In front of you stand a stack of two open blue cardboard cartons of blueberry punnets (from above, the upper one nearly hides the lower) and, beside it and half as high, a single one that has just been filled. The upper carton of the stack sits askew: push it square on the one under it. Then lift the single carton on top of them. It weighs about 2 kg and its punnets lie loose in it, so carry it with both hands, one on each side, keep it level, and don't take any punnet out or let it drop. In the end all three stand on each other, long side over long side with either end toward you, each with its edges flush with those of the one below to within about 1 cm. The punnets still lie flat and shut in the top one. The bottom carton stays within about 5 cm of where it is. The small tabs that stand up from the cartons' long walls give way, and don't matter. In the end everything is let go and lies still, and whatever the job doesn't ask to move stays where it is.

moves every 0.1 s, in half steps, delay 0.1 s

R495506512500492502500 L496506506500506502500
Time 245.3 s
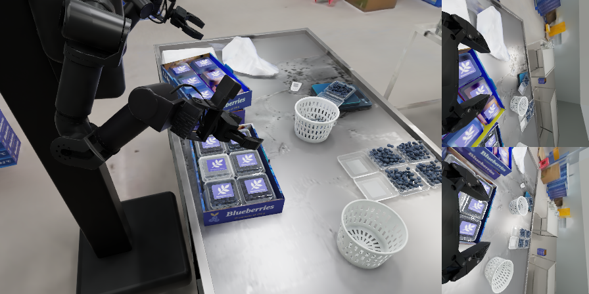C544 R524658424569558543551502414103e404645402 L482653586583556502499504400104e369647543

R491514526498486502500 L491512514500510506500
R482528545496474504500 L481526529501516512500
R473538563496466506500e501478444 L476532535501524514500
R469546575494458508500e511472432 L470544549503528516500e468464583
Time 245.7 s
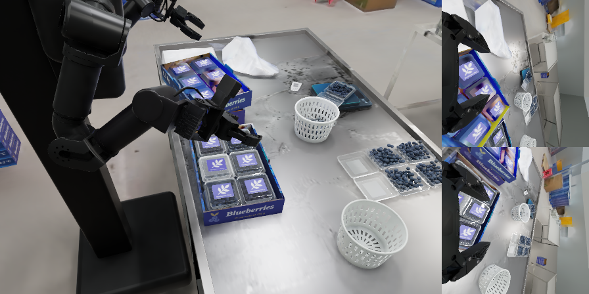C544 R522661431562560551563502422103e404644398 L480656588580559492488503401104e368645549

R464552578492454508500 L468548553505530518500e470456587
R462554586492452508500 L463554556507532520500
R462554588492450506500 L466554552507534520500
R464552588492450504500 L466556550507532520500
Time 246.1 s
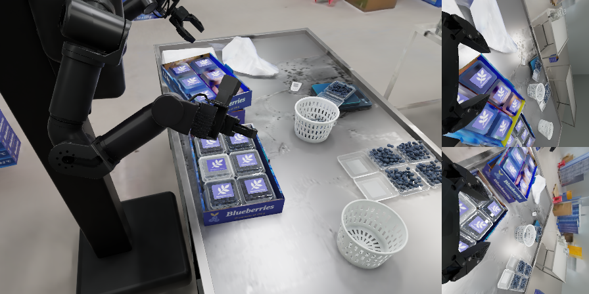C544 R514671448540565565585502447103e410640386 L475665597569568476465504407104e363638565

R466554585490452504500 L468554549507532518500
R466552587490452504500 L468558545507532518500
R466552587490450502500 L470560545509532518500
R466552587490450500500 L474560541511534519500
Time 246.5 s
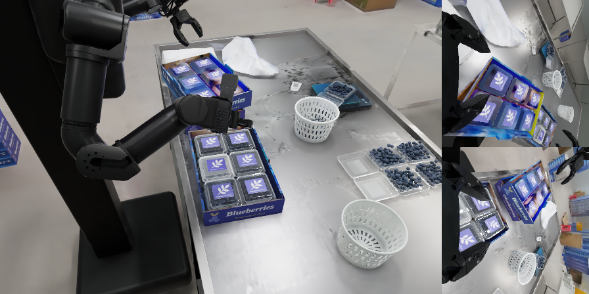C544 R506683468511571570599501484103e426638382 L468678607550579465440503420104e365629579

R466554587490452500500 L476560539511534517500
R466556589492452498500 L478564535511534515500
R468556591492450498500 L478568533513532515500
R468556585492454498500 L485570525513530513500
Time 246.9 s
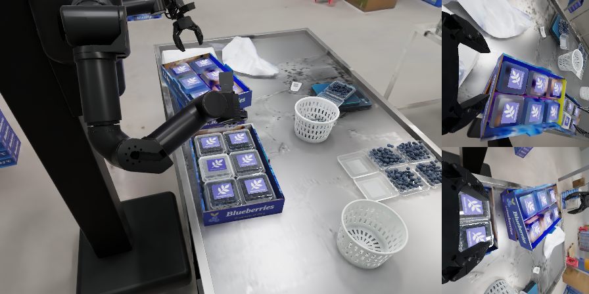C544 R498695486487575565598501519103e442639387 L462692613532587462422501438104e372624588

R472554581492458496500 L491568518512526511500
R475548565494466498500 L500560508508520508500
R480540553496474498500 L506550500508514506500
R488530534496484498500 L510534496506508502500
